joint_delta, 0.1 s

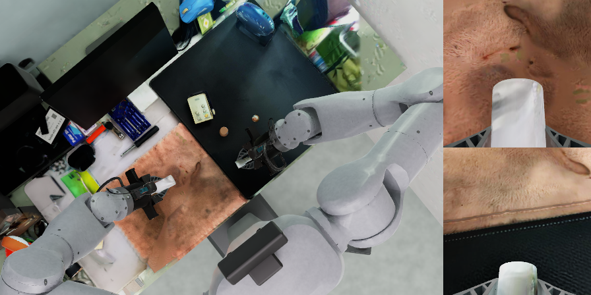R joints -63 -17 2 -111 26 -1 17, 196 -113 22, 12 70 -71, 99 -17 -1, 20. L joints 175 57 -110 -96 -56 -19 -14, 282 100 25, -10 -60 -79, -99 16 0, 28. Camera 169 -20 1366, 7 -6 -100, -62 -79 0

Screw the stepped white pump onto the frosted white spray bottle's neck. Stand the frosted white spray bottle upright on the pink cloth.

R520555515426517527515480 L429492529446492499493472
